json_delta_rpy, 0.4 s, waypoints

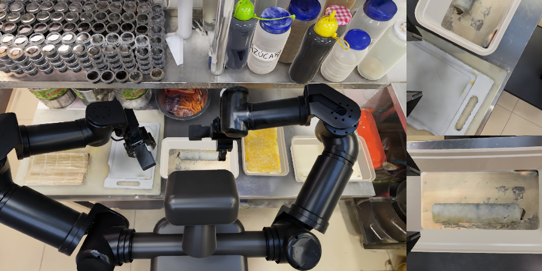R 342 -86 146, -1 4 -100, 100 -2 -1, 68. L 335 209 168, 0 1 -100, -45 89 1, 64. Camera -16 3 1067, 41 -2 -91, -1 -100 2

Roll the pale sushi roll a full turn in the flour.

{"right": {"position": {"x": 19.3, "y": 77.9, "z": -8.3}, "rotation": {"roll": -2.6, "pitch": -0.5, "yaw": -0.1}, "grip": 0.64}, "left": {"position": {"x": -5.0, "y": 70.2, "z": 5.6}, "rotation": {"roll": -0.5, "pitch": -0.3, "yaw": -16.5}, "grip": 0.63}}
